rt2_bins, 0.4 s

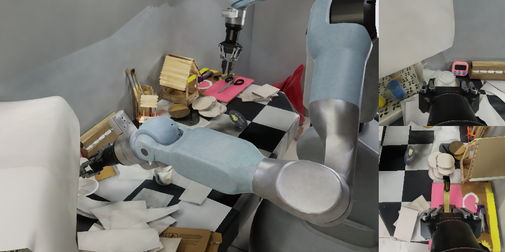R 471 -269 79, -2 31 -95, 100 -1 -3, 18. L 537 457 76, 83 7 -56, 8 -100 0, 60. Camera -124 1007 713, 43 -73 -53, -86 -51 0

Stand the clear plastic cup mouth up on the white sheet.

0 172 97 98 80 125 122 219 128 128 128 128 128 128 128
